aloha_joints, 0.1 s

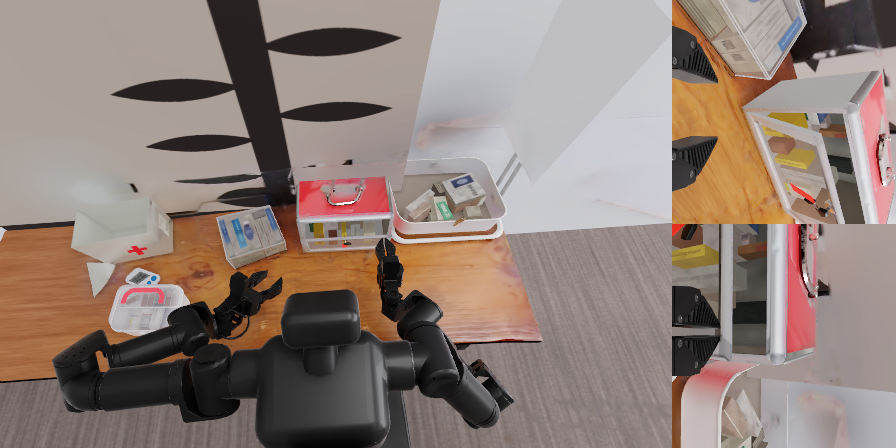R joints 23 -33 11 -143 -35 29 -40, 444 -213 202, 94 -2 -33, -2 -100 0, 7. L joints 126 85 85 -146 67 3 28, 357 171 173, 71 -41 -57, -49 -87 0, 51. Camera -146 -41 1357, 51 -1 -86, -6 -100 -2
[2.207, 1.481, 1.477, -2.551, 1.172, 0.055, 0.484, 0.47, 0.410, -0.583, 0.197, -2.504, -0.619, 0.503, -0.700, 0.06]

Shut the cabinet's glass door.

[2.207, 1.481, 1.477, -2.551, 1.172, 0.055, 0.484, 0.48, 0.323, -0.553, 0.208, -2.444, -0.595, 0.503, -0.662, 0.06]
